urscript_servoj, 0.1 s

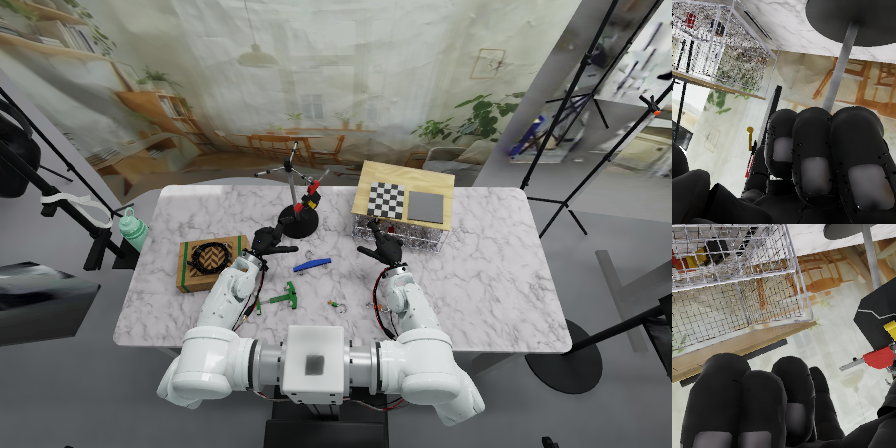R joints -100 -63 73 -98 -51 -2 -22, 476 -141 184, 46 85 -27, -86 35 -37, 65, tips -22 -106 197, 2 -178 205, 11 -119 113, 15 -111 103, 21 -115 96. L joints 94 -61 -76 -96 46 -15 8, 484 132 182, 27 -82 -50, 95 14 29, 82, tips -69 104 202, -56 204 200, -11 118 119, -7 115 105, 2 117 92. Camera -141 -50 1289, 52 2 -85, 2 -100 -1
servoj([-1.7443, -1.1055, 1.2790, -1.7086, -0.8929, -0.0411, -0.3819]) # right
rq_move(74) # right
set_thumb([-0.022, -0.106, 0.197]) # right
set_index([0.002, -0.178, 0.205]) # right
set_middle([0.011, -0.119, 0.113]) # right
set_ring([0.015, -0.111, 0.103]) # right
set_little([0.021, -0.115, 0.096]) # right
servoj([1.6464, -1.0603, -1.3287, -1.6771, 0.8079, -0.2581, 0.1414]) # left
rq_move(27) # left
set_thumb([-0.069, 0.104, 0.202]) # left
set_index([-0.056, 0.204, 0.200]) # left
set_middle([-0.011, 0.118, 0.119]) # left
set_ring([-0.007, 0.115, 0.105]) # left
set_little([0.002, 0.117, 0.092]) # left

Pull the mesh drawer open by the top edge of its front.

servoj([-1.7205, -1.0577, 1.2819, -1.6689, -0.9720, -0.0055, -0.3672]) # right
rq_move(139) # right
set_thumb([-0.011, -0.115, 0.196]) # right
set_index([0.012, -0.164, 0.199]) # right
servoj([1.6330, -1.0179, -1.3047, -1.7867, 0.8901, -0.2264, 0.0921]) # left
rq_move(57) # left
set_thumb([-0.062, 0.109, 0.204]) # left
set_index([-0.050, 0.198, 0.202]) # left
